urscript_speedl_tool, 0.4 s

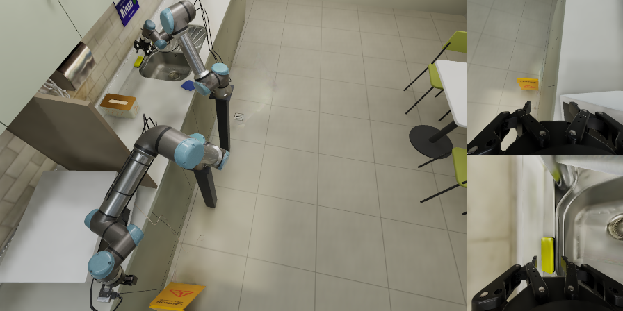R -751 1211 1614, -52 85 10, 83 53 -16, 58. L -485 1113 -5, -18 97 -17, -98 -17 6, 88. Camera 1293, 0 87 49, 100 0 0

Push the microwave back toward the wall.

speedl(in_tool([0.000, 0.000, 0.000, 0.00, 0.00, 0.00]), a=5) # right
rq_move(86) # right
speedl(in_tool([0.005, 0.014, 0.002, 0.00, -0.02, 0.02]), a=5) # left
rq_move(0) # left
